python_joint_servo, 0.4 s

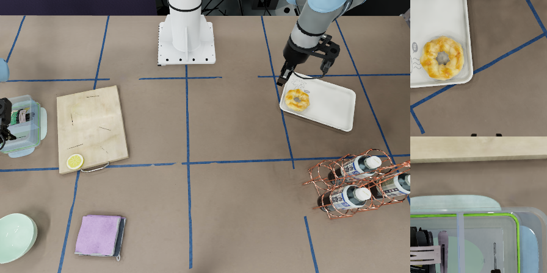R joints 62 -91 87 -61 127 -65, 484 -642 46, 0 0 -100, 98 22 0, 1. L joints -42 -103 -125 -79 -119 -118, 384 318 205, 0 1 -100, 86 -51 0, 24. Camera 853 1 810, -41 6 -91, 6 100 4
right.servo_j([1.074, -1.580, 1.518, -1.066, 2.223, -1.128])
right.gripper.move(0.001)
left.servo_j([-0.727, -1.800, -2.178, -1.385, -2.070, -2.066])
left.gripper.move(0.024)

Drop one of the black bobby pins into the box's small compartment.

right.servo_j([1.124, -1.603, 1.638, -1.200, 2.243, -1.186])
right.gripper.move(0.020)
